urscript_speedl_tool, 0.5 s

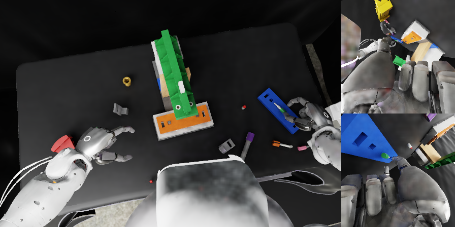R 447 1048 265, -56 76 32, -50 0 -87, 26, tips -43 -79 195, -41 -114 196, -22 -78 94, -2 -80 88, 17 -86 79. L -140 936 118, 66 75 3, 5 -9 99, 72, tips -61 56 192, -62 143 193, -27 82 91, -7 83 86, 12 89 76. Camera 1101, 0 97 23, 100 0 0

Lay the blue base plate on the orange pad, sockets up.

speedl(in_tool([0.009, 0.001, 0.015, 0.10, 0.16, 0.14]), a=5) # right
rq_move(183) # right
set_thumb([0.000, 0.000, 0.000]) # right
set_index([0.000, 0.000, 0.000]) # right
set_middle([0.000, 0.000, 0.000]) # right
set_ring([0.000, 0.000, 0.000]) # right
set_little([0.000, 0.000, 0.000]) # right
speedl(in_tool([0.000, 0.000, 0.000, 0.00, 0.00, 0.00]), a=5) # left
rq_move(56) # left
set_thumb([0.000, 0.000, 0.000]) # left
set_index([0.000, 0.000, 0.000]) # left
set_middle([0.000, 0.000, 0.000]) # left
set_ring([0.000, 0.000, 0.000]) # left
set_little([0.000, 0.000, 0.000]) # left
